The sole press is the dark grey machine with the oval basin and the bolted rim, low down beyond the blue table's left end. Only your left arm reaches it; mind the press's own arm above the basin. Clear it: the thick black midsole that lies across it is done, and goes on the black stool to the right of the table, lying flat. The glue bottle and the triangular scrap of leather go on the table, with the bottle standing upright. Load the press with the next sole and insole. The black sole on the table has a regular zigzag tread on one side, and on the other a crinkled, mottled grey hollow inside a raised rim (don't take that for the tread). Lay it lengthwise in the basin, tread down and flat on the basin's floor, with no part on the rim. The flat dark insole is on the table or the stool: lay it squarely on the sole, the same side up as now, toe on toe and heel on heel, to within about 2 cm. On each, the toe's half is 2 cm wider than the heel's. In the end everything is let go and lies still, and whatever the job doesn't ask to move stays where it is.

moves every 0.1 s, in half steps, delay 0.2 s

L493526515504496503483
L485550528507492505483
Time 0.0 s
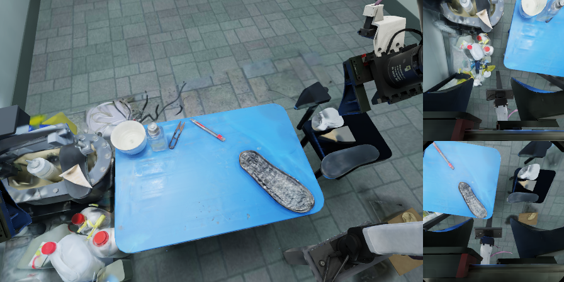C562 R582602325482589542594503535087 L415599262481587546594502534087

L482568533509486506490
L493546519509488506500
L494540519511488506500
L491542527515486509500
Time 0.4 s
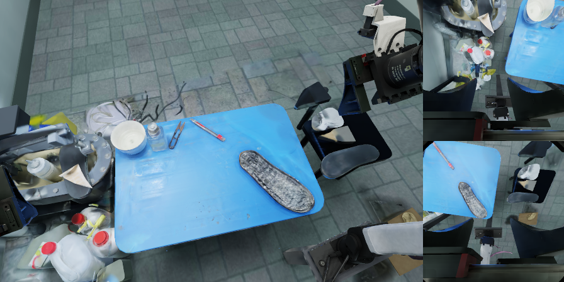C562 R582602325482589542594503535087 L412611267478585547592503538070

L488554530514484511500
L494544519509486506500
L493544519509486506500
L487544528515484509500
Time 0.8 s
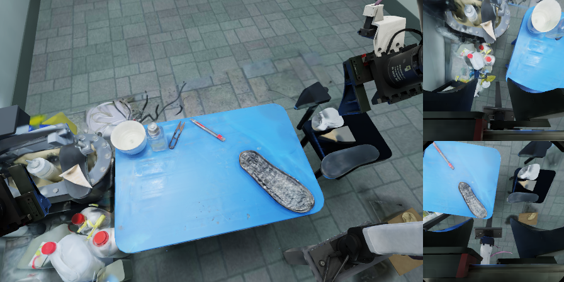C562 R582602325482589542594503535087 L410621273471581551590504544070

L486558532515484509500
L492544521509486506500
L492544521509486506500
L486550532511484508500
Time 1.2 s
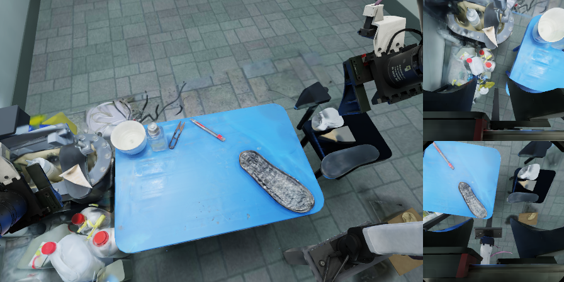C562 R582602325482589542594503535087 L407630278465577554587505549070

L485568536511484508500
L489562525505486505500
L488566520504486503500
L484564530507484505500
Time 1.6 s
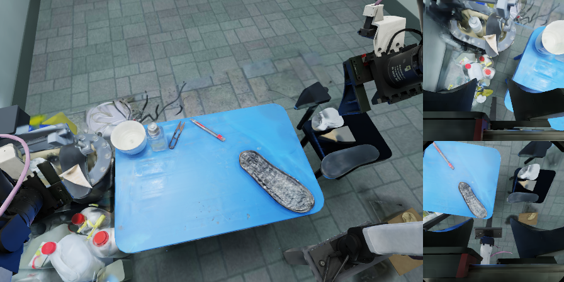C562 R582602325482589542594503535087 L405638284458570557584506554070

L483574536509484508500
L490564523503486505500
L488564520503486505500
L482560529509484506500
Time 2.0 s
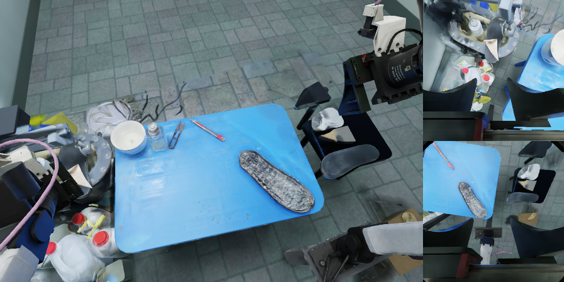C562 R582602325482589542594503535087 L402649289452566558580506560070

L482574533509482506500
L489568518504486503500
L487566518503486505500
L481562527509484508500
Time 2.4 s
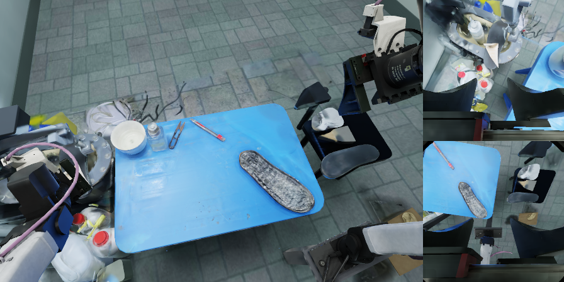C562 R582602325482589542594503535087 L399661295445561558575505566070

L479572535509484508500
L487566518503486505500
L485564518503486505500
L479558529511484508500
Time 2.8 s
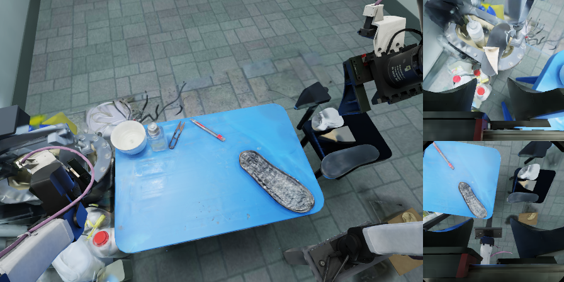C562 R582602325482589542594503535087 L396669300440555558571505570070

L476568532511484508500
L479556527507486505500
L478536533509488506500
L475518538513490506500
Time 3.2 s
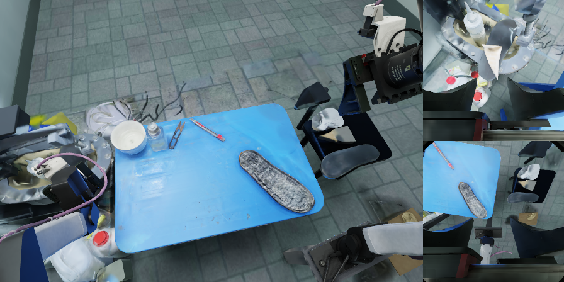C562 R582602325482589542594503535087 L393684303434552554566505575070

L477516538513490506500
L482520529509490506500
L483516525509492506500
L486510524509494506500
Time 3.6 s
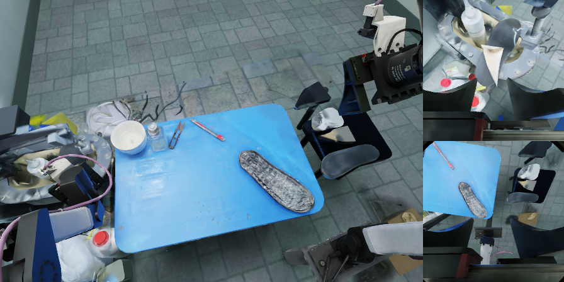C562 R582602325482589542594503535087 L390688307431548554563504577070

L488506522508494503500
L490506523508494503500
L489504525509494504500
L490506523509494504500
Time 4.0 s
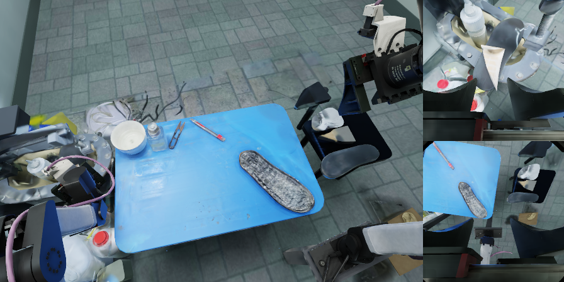C562 R582602325482589542594503535087 L388691308429546553561504579070

L493504519508496503500
L495498517506498503500
L495494517506498503500
L495492517506498503500
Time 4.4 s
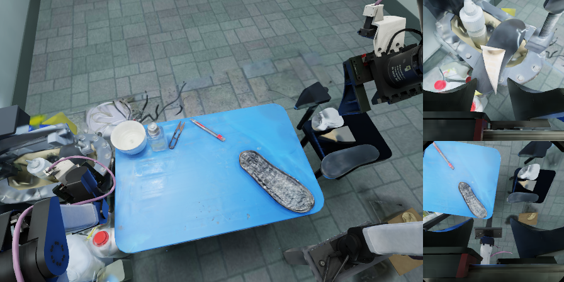C562 R582602325482589542594503535087 L387693309427545552560503580070

L497494516
L498494514
L498494514
L498494514
L498494514
L497494516
L500496512
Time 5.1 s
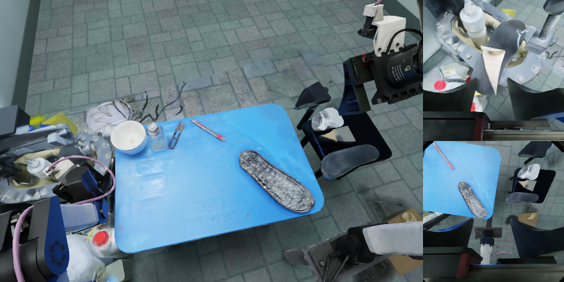C562 R582602325482589542594503535087 L387693309427544552559503580070

L501498508
L501498506
L499498506
L499498506
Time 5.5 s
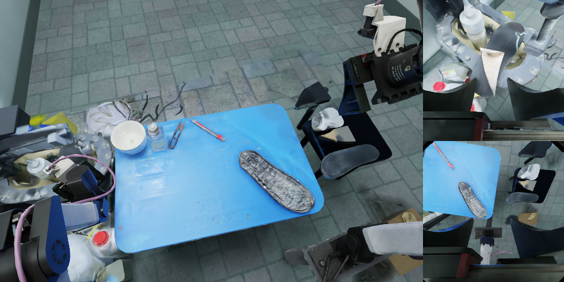C562 R582602325482589542594503535087 L387692311427543552559503581070

L501498506
L501498506
L501498506
L501498506
L499498506
L499498504
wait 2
L488502510
L476504518
L469504523
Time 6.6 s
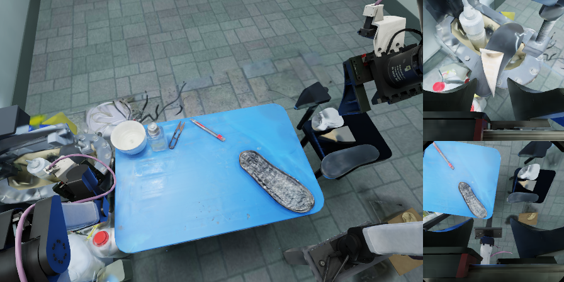C562 R582602325482589542594503535087 L387692312426542553559502581070

L472506517500500500500
L472508511
L479510502
L481510503
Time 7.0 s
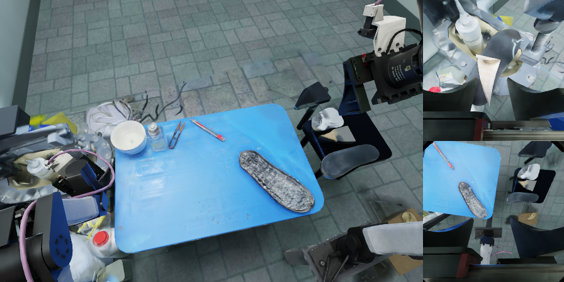C562 R582602325482589542594503535087 L383692316426540553558501581070

L483508503
L481508505
L479508504
L479508504
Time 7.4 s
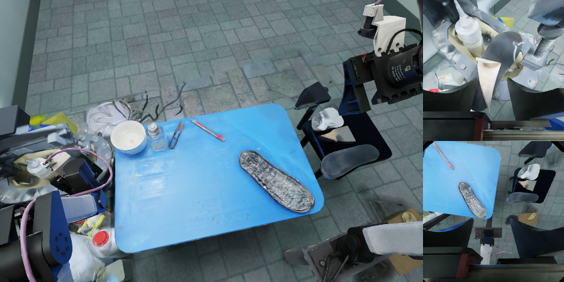C562 R582602325482589542594503535087 L382693317425540553558500582070

L486508501
L490508498
L492508497
L492508497
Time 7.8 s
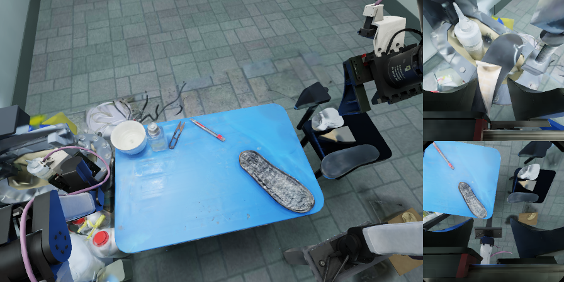C562 R582602325482589542594503535087 L380693319425540553558500582070

L492506497
L493506495
L493506495
L493506495
L493506495
L493506495
L493506495
L496504497
hold
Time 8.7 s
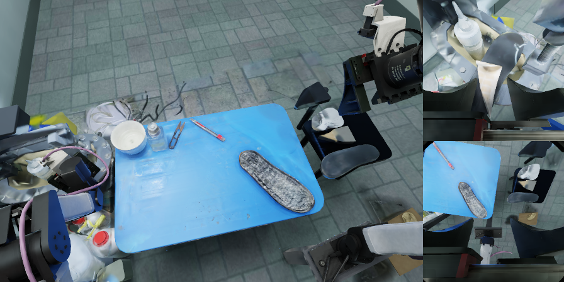C562 R582602325482589542594503535087 L379693318426541553558501581070

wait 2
L498504498
L495506493
L493508493
L492510490
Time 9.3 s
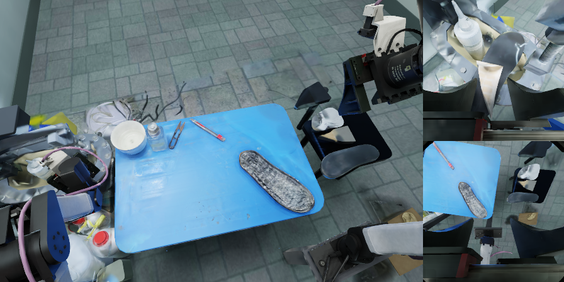C562 R582602325482589542594503535087 L379694318426542553559501581070

L495512493
L499510496
L501510496
L501512496
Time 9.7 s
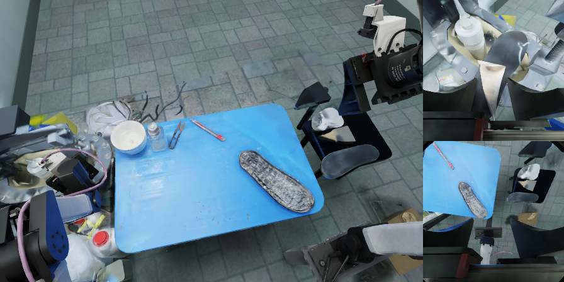C562 R582602325482589542594503535087 L378695317426542553559502581070

L501514496
L501516496
L501518496
L501520494
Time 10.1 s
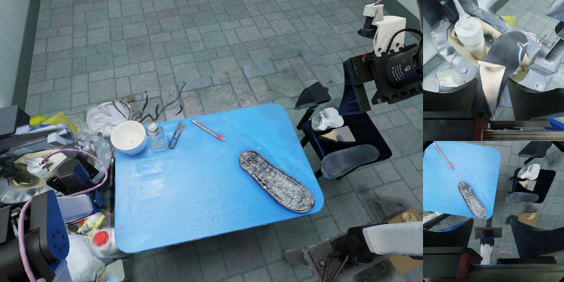C562 R582602325482589542594503535087 L378695317426541553559501581070

L500500500500500500500
L500500500
hold
hold
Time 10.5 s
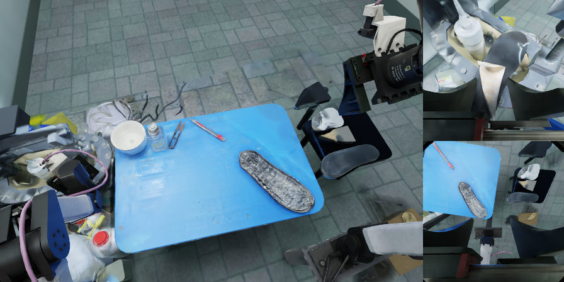C562 R582602325482589542594503535087 L377696318426541554559501581070

hold
L500504500
L500504498500500500460
L500504498500500500460
L502506498500500498460
L502506498500500498460
L502506498500500498460
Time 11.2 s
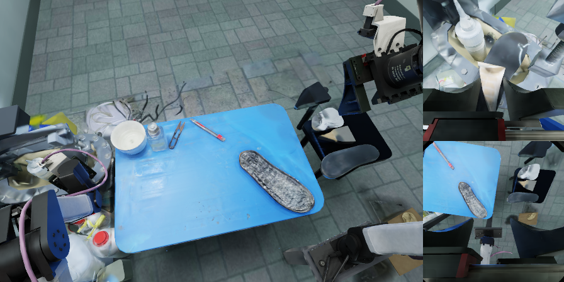C562 R582602325482589542594503535087 L377695318426540553559502581052

L502506498500500498460
L502506498
L502506498
L502506498
L502504498
L502504498
L502504498
L502504498
L502504498
L502504498
L502504498
L502504498
L502504498
L502504498
L502504498
hold
L502502498
hold
hold
L502502498
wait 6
L504480491
L505458483
L518432471500508502490
L524408466500514502490
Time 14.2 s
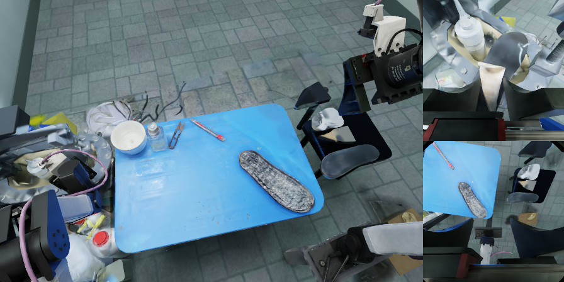C562 R582602325482589542594503535087 L378695317426541553559501581052

L539384466505526505490
L548358472511538508490
L562352475514546511490
L575358479514550513490
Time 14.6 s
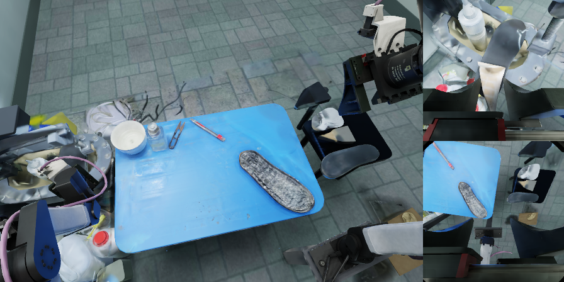C562 R582602325482589542594503535087 L387689307435548559568502574052

L576382483512548512490
L575402487512544510490
L573416489510540510490
L579422488508538510490
